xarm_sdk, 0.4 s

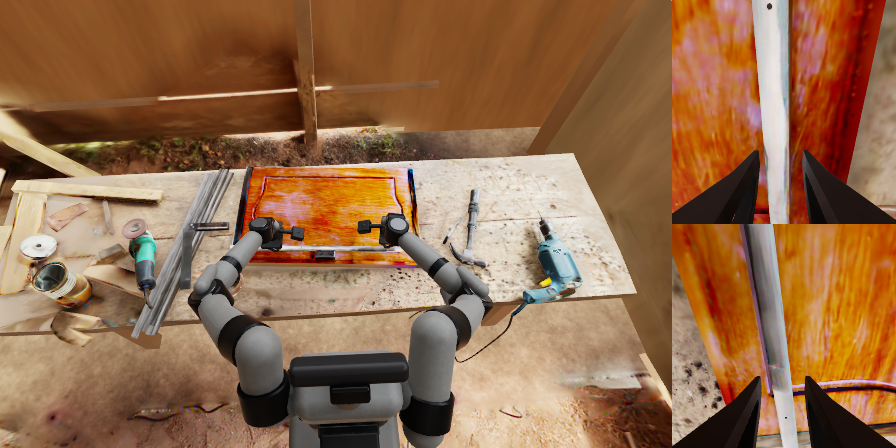R 514 -178 76, 3 3 -100, 99 -16 3, 30. L 532 213 51, 0 -2 -100, -100 7 -1, 30. Camera -109 20 1234, 52 -2 -85, -5 -100 -1
right.set_servo_cartesian([513.5, -178.0, 76.0, 178.5, -1.8, 80.6])
right.set_gripper_position(284)
left.set_servo_cartesian([532.2, 212.7, 51.5, -179.7, -1.1, -93.9])
left.set_gripper_position(282)

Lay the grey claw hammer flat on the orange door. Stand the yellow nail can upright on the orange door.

right.set_servo_cartesian([512.0, -233.9, 76.4, 174.4, -6.6, 64.5])
right.set_gripper_position(290)
left.set_servo_cartesian([513.9, 234.3, 73.3, -179.6, -3.9, -91.1])
left.set_gripper_position(290)
